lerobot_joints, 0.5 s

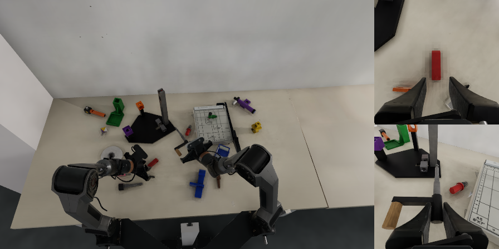R joints 43 111 -36 15 -43 -5, 345 -35 39, 74 44 -51, 51 -86 -1, 17. L joints -13 97 -26 85 -20 -50, 265 171 9, 33 -41 -85, -77 -64 1, 33. Camera -130 5 992, 53 -3 -85, -6 -100 0
{"right_j1.pos": 42.9, "right_j2.pos": 111.4, "right_j3.pos": -35.7, "right_j4.pos": 15.2, "right_j5.pos": -43.1, "right_j6.pos": -5.2, "right_grip.pos": 17, "left_j1.pos": -12.6, "left_j2.pos": 96.5, "left_j3.pos": -25.8, "left_j4.pos": 85.4, "left_j5.pos": -20.2, "left_j6.pos": -49.9, "left_grip.pos": 33}

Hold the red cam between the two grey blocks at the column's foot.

{"right_j1.pos": 42.9, "right_j2.pos": 111.4, "right_j3.pos": -35.7, "right_j4.pos": 15.2, "right_j5.pos": -43.1, "right_j6.pos": -5.2, "right_grip.pos": 0, "left_j1.pos": -14.6, "left_j2.pos": 102.5, "left_j3.pos": -26.7, "left_j4.pos": 66.3, "left_j5.pos": -21.1, "left_j6.pos": -32.0, "left_grip.pos": 34}
